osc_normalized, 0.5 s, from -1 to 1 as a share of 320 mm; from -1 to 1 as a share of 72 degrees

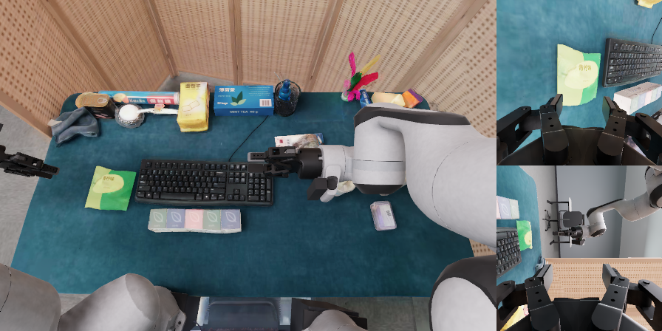R 376 13 267, -11 99 0, 0 0 100, 60. L 332 591 147, 5 -65 -76, 5 -76 65, 50. Camera 128 -7 856, 38 5 -92, 12 -99 -1

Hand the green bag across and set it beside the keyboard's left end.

done
